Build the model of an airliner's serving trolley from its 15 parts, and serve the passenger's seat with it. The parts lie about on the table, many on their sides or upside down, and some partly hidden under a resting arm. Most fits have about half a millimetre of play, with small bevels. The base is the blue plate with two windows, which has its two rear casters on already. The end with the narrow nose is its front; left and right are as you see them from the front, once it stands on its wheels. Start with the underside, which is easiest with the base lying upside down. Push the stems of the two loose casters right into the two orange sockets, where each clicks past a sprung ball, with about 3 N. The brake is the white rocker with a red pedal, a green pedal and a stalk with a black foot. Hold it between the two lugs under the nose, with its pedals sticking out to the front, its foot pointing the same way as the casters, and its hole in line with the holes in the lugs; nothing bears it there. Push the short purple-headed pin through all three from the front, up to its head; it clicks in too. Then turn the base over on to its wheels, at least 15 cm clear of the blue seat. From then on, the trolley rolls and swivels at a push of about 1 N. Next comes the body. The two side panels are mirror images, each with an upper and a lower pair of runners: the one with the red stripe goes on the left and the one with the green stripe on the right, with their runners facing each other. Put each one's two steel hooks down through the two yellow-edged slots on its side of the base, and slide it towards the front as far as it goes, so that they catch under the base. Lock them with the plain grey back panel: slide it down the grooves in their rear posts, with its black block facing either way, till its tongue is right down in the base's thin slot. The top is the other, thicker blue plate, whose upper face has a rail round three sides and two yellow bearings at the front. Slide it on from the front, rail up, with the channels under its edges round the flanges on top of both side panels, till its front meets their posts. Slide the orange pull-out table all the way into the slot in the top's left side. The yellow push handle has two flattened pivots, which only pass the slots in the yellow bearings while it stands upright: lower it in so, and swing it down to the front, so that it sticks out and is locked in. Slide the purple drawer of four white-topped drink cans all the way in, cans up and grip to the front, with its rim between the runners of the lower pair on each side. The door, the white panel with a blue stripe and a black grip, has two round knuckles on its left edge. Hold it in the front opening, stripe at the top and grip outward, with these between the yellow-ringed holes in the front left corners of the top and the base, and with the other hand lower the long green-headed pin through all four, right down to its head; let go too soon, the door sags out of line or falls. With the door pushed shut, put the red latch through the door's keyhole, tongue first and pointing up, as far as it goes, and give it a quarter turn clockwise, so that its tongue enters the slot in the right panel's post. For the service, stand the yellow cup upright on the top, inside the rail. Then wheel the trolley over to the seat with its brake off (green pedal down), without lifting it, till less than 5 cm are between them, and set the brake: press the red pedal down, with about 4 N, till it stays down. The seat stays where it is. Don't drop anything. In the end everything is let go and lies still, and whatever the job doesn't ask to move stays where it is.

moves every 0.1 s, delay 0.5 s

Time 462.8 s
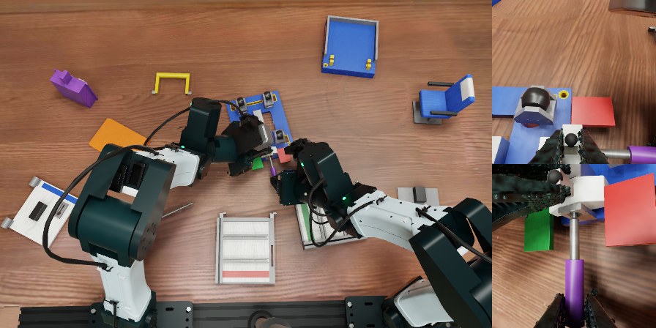C571 R516719316448576538585549520010 L514714333584550521524500403008

R500500502
R500500504
R500500505
R499500505500499499491
R499500508
R498500510
R497500512
